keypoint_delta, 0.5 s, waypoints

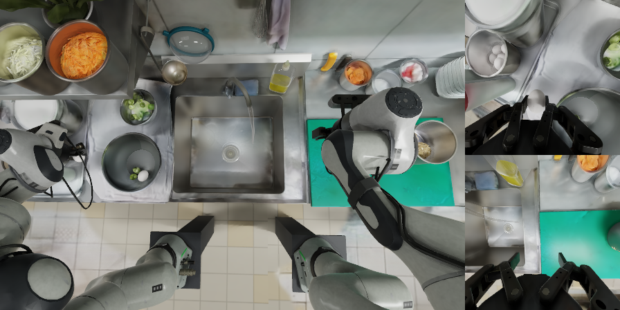R 304 777 154, -1 100 0, 100 1 -1, 88. L -660 856 107, -15 99 3, 89 12 43, 42. Camera 1018, -5 99 12, 100 5 0

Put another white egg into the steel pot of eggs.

R500500500504500500495500500 L328503532495498451526505517
